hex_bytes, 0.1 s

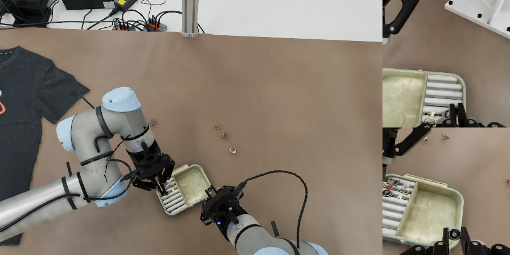R 78 765 133, -29 73 62, 78 -20 60, 18. L -65 770 136, 29 79 -54, -85 -4 -52, 7. Camera 844, 2 92 40, 100 -3 0

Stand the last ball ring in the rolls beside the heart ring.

7FF7F87FD80180783DFFF8097F980A7FD81E812FF6
